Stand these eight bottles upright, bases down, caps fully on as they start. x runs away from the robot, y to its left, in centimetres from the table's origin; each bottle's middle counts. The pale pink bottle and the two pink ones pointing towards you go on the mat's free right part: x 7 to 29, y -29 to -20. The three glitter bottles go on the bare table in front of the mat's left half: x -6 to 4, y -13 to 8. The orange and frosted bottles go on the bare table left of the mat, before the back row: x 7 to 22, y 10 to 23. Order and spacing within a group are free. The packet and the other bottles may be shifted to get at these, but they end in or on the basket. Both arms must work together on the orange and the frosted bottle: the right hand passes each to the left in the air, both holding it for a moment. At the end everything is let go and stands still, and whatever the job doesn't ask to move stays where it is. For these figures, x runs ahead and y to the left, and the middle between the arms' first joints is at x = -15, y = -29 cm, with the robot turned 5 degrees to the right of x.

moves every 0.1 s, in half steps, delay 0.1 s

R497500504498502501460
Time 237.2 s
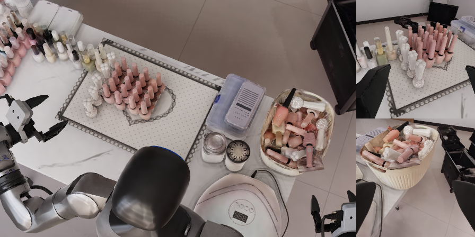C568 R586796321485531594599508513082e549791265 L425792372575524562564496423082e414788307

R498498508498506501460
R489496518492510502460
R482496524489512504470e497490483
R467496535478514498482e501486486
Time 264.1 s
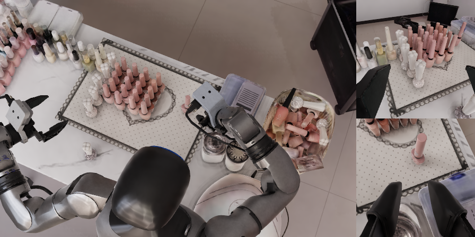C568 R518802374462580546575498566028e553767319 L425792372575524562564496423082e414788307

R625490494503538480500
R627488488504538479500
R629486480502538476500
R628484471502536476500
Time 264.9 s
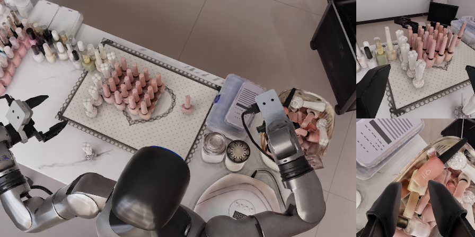C568 R561797365508583555592472529028e562761304 L425792372575524562564496423082e414788307

R616494437491534468500
R610502434487534468500
R591512449489528472500e505486472
R576518464492522477500e502492483
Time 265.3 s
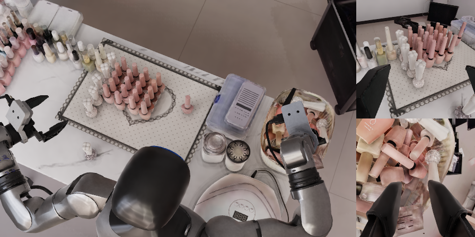C568 R578796356532582547589456515028e564759298 L425792372575524562564496423082e414788307

R549526481494514485500
R534528495497508490500
R524516498498506492500
R519506496500504496500
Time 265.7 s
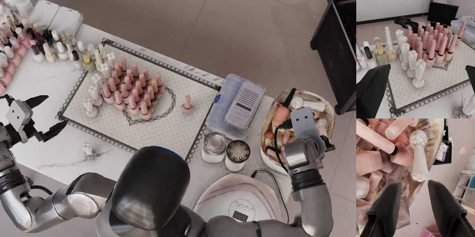C568 R583800354539581544587452512028e564759297 L425792372575524562564496423082e414788307

R512502493
R512500493
R511500491
R512498493
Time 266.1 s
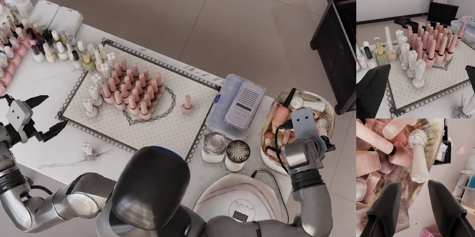C568 R584801354539581544587452512028e564759297 L425792372575524562564496423082e414788307

R509500495
R507500496
R505500497
hold
